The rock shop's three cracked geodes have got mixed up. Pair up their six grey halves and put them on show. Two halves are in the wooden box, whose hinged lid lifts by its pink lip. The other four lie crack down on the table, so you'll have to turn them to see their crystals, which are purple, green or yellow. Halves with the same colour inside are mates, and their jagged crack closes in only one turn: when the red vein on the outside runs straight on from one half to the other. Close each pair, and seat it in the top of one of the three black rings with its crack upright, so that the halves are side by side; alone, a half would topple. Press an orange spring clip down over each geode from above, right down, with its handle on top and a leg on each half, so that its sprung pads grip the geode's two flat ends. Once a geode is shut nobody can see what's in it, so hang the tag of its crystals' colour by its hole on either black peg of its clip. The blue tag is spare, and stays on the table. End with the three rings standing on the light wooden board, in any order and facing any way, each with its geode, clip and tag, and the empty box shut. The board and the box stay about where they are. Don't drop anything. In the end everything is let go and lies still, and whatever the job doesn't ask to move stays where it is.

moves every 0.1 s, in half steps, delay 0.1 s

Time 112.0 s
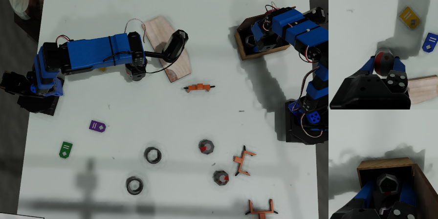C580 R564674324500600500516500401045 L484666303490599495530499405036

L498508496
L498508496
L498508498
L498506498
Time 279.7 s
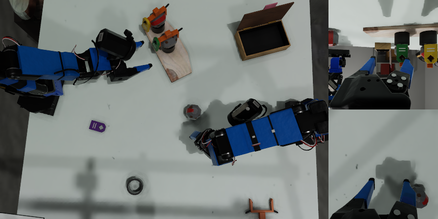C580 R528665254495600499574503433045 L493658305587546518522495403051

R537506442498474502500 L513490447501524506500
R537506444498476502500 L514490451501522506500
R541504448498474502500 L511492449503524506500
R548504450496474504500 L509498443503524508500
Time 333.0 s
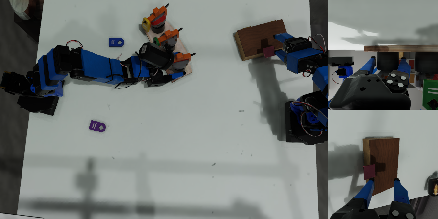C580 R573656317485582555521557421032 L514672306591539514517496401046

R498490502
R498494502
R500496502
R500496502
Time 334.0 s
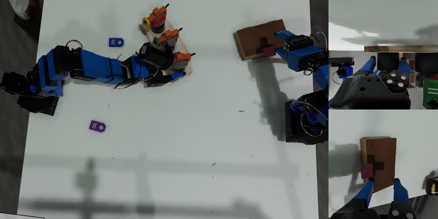C580 R573655318485582556521558421032 L514672306591539514517496401046

L473490494500500502500
L445480491
L449480493
L449486491498500504500
L445480491496498504500
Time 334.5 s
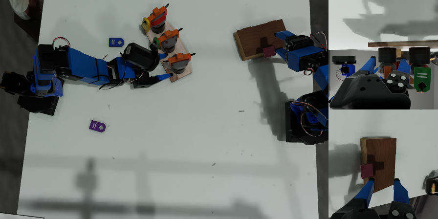C580 R573655318485582556521558421032 L505669304590541514517496401046

L452490484493500511500
L462502477488502519500
L457506472487504529500
L449508468485504533500
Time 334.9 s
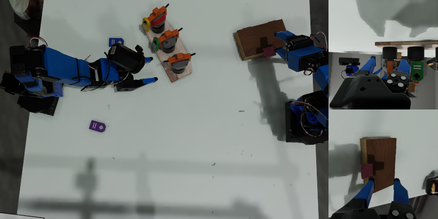C580 R573655318485582556521558421032 L495667300585551510516493402046

L447508467485504533500
L449508468487504533500
L449508468489506535500
L449506466491508535500
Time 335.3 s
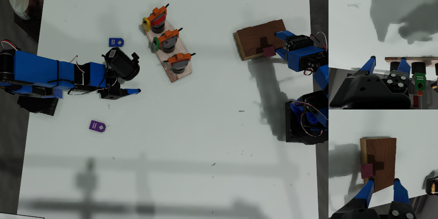C580 R573655318485582556521558421032 L484668292570572501515487402046

L453502468493508533500
L453500468495508533500
L457500468497512530500
L457500470499512530500
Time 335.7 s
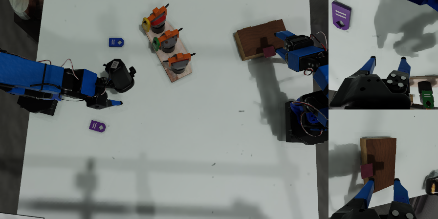C580 R573655318485582556521558421032 L472670285547588492511486402046

L462500475501512528500
L470500481502512522500
L476500484502510518500
L481498486503510514500
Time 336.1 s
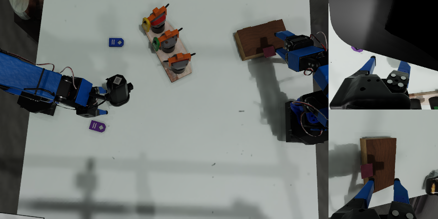C580 R573655318485582556521558421032 L464671280527596490504488401046

L485498487503508510500
L489498491503506508500
L491498493503506508500
L491498491503506508500
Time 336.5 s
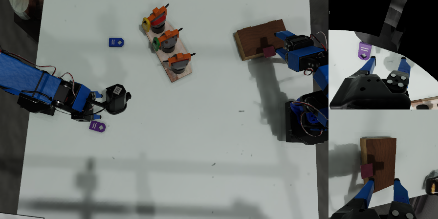C580 R573655318485582556521558421032 L460671278519598490498490401046

L489498491503506508500
L493498495
L498498496500500504500
L496498496502502504500
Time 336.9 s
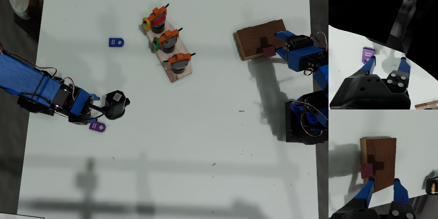C580 R573655318485582556521558421032 L458671276514599491494492401046

hold
L502498498
L504498500
L504498500
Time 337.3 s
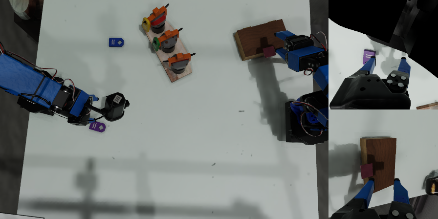C580 R573655318485582556521558421032 L458671276512599491493492401046

L504496498
L504496498
hold
hold
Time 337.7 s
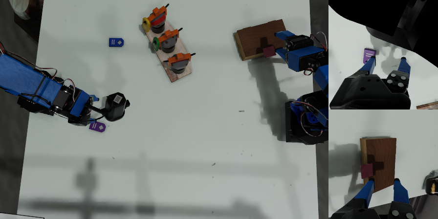C580 R573655318485582556521558421032 L458671276513599491493492401046

hold
L497500488505510508488
L498500474507522513488
L499500468509526515492
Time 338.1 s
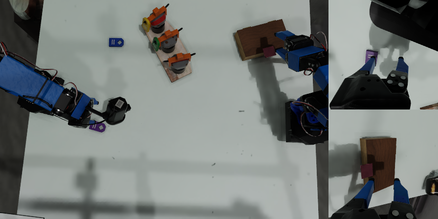C580 R573655318485582556521558421032 L458671274508599493488494401039

L499498470509526515500
L500498482505516508500
L501498492
hold
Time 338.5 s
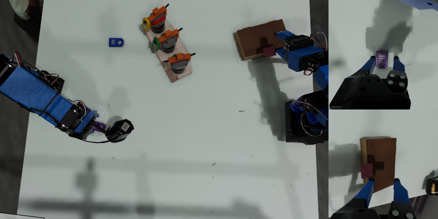C580 R573655318485582556521558421032 L457671269499600497476497403034

L500510498
L500518500
L500518500
L498512502
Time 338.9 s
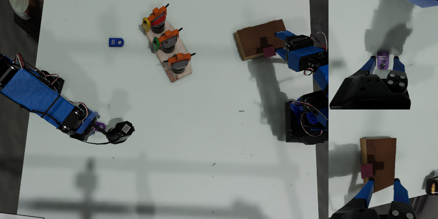C580 R573655318485582556521558421032 L458672269499600498476498403034

L498512502
L498514500
L498516502
L498516500
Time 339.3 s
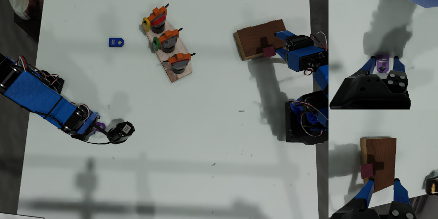C580 R573655318485582556521558421032 L458675269499600498476498403034

L498512500
L498506502
hold
hold
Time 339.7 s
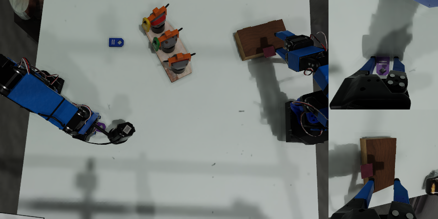C580 R573655318485582556521558421032 L457676269499600498476498403034

hold
L502500504498498498466
L507498505498496496466
L502500504500496500478
L500500504500498500478
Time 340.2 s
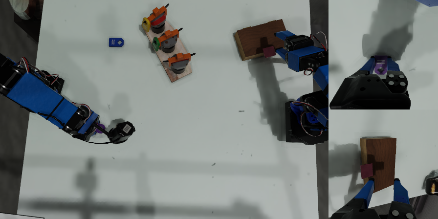C580 R573655318485582556521558421032 L458676269500600497476497403022

L502500502500498500478
hold
L500466502
L502430502
L510450495
L506484497
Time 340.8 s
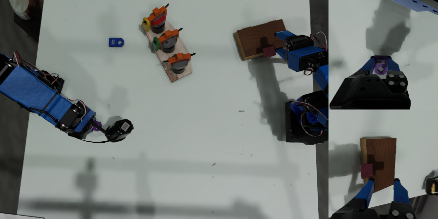C580 R573655318485582556521558421032 L457669269499600498476498403022

L513494511493492491490
L524496520488482483490
L529496528488478477490
L533492529488478473490
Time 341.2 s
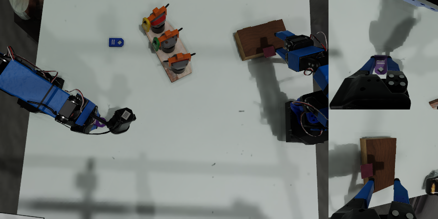C580 R573655318485582556521558421032 L461668272508599493485494401022

L535492531489478469490
L537492533491478467490
L537490535495480468490
L537490535497482468490
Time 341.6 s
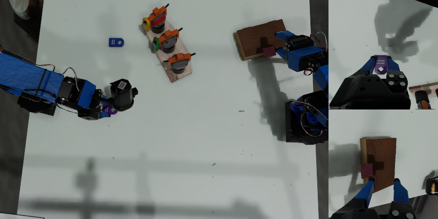C580 R573655318485582556521558421032 L468666279531594489500488401022

L537492537499484466490
L535496537501484468490
L537494537503484468490
L538490539505486467490
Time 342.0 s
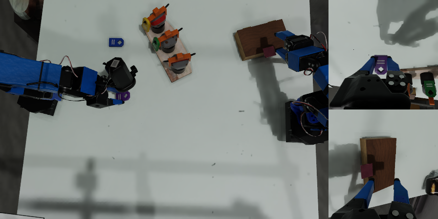C580 R573655318485582556521558421032 L477665287556583494509487401022

L536492541509488467490
L538492541509488465490
L538490539511490467490
L540486539513492467490
